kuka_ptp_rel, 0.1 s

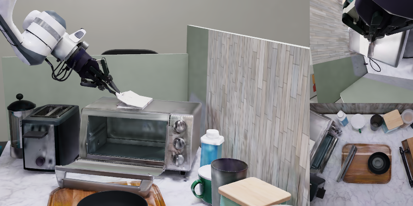R joints 30 9 21 -119 -73 136 30, 534 433 246, 74 -4 -67, -64 28 -72, 9. Camera 410 -976 551, 18 96 -24, 98 -18 1

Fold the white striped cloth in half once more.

PTP_REL {A1 0.03, A2 -0.60, A3 0.03, A4 -0.52, A5 0.10, A6 0.30, A7 0.35}
GRIP(40.5)
